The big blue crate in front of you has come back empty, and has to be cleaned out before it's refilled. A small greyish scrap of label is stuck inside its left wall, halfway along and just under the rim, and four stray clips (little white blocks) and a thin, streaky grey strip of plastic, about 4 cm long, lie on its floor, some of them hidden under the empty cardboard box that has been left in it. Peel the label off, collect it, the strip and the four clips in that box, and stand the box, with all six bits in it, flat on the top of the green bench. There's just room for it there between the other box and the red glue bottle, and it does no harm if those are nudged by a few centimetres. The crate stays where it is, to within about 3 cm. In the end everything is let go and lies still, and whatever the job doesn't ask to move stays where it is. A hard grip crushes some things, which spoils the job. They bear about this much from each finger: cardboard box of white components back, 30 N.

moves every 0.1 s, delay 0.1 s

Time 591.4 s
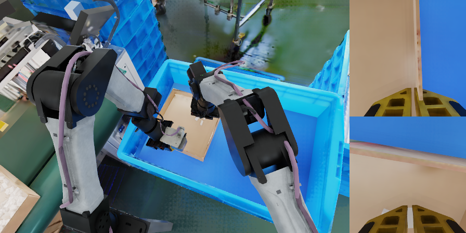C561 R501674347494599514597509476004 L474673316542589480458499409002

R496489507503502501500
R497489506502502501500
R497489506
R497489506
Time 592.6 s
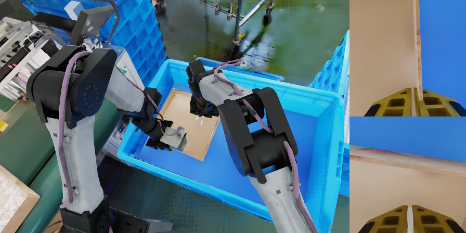C561 R501672348493599516596511474004 L474673316542589480458499409002

R500496502
R500496502
R500496502
R500496502
R500496502
R500496502
R500497501
hold
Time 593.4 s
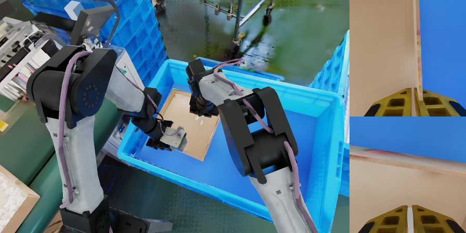C561 R500671349493598516596511475004 L474673316542589480458499409002

hold
R501502499
R501502499
R501502499
R501502499500500499514
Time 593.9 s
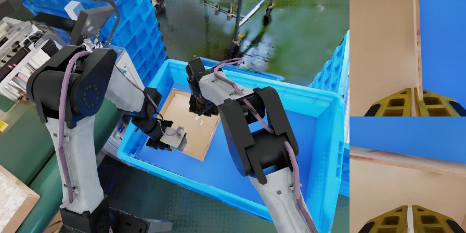C561 R500671349493598517596511475004 L474673316542589480458499409002

R501502499500500499512
R501502499500500499508
R500502499
R500502499
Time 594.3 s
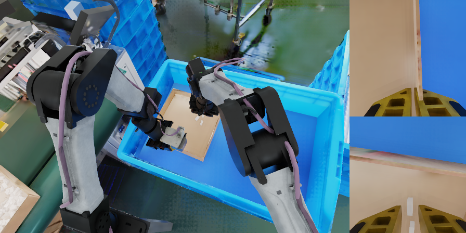C561 R500671349493598517596511475016 L474673316542589480458499409002

R500502499
R500492499
R500481499
R501457498
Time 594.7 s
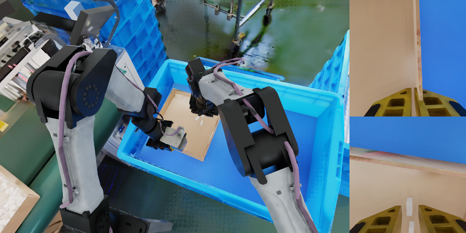C561 R501670349494598517596511475016 L474673316542589480458499409002

R503436497
R513427487
R523429477
R540446461498498498500 L500488500
